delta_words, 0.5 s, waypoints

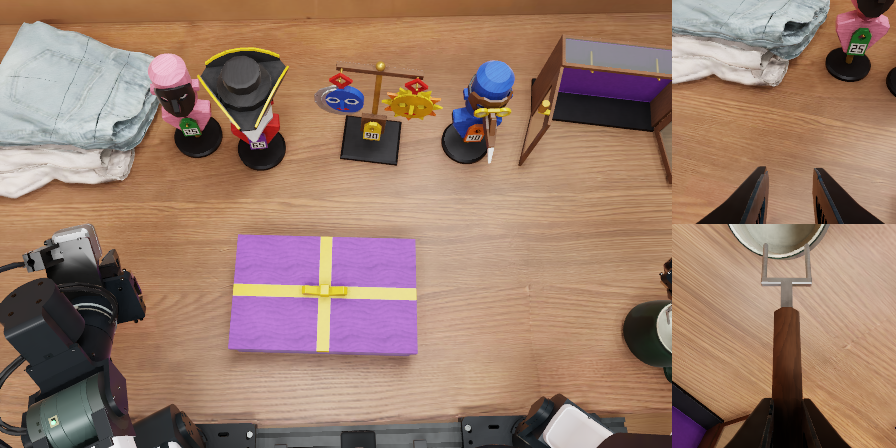R 420 678 170, 6 98 17, -76 15 -63, 14. L -293 694 193, -17 57 80, 98 -1 22, 22. Camera 899, 0 94 33, 100 0 0

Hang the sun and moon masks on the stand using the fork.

R right 41 up 8 near 4 tipaway 2 cw 11 tipleft 7 close 14 L down 1 cw 1 close 1
